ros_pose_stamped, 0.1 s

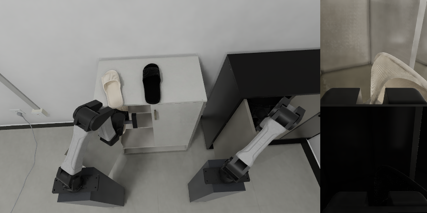R 412 -581 -146, 94 2 -34, -34 6 -94, 4. L 415 215 -145, 93 1 -37, -37 1 -93, 5. Camera -136 -44 827, 50 -2 -87, -5 -100 -1
right_pose: {position: {x: 0.4118, y: -0.5807, z: -0.1459}, orientation: {x: -0.565, y: 0.590, z: -0.389, w: 0.425}}
right_gripper: {position: 0.0037}
left_pose: {position: {x: 0.4153, y: 0.2149, z: -0.1452}, orientation: {x: -0.585, y: 0.587, z: -0.389, w: 0.402}}
left_gripper: {position: 0.0053}

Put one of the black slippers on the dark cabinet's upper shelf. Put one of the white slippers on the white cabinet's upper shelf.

right_pose: {position: {x: 0.4488, y: -0.5882, z: -0.1559}, orientation: {x: -0.561, y: 0.581, z: -0.413, w: 0.422}}
right_gripper: {position: 0.0000}
left_pose: {position: {x: 0.4389, y: 0.2129, z: -0.1633}, orientation: {x: -0.581, y: 0.590, z: -0.394, w: 0.399}}
left_gripper: {position: 0.0000}
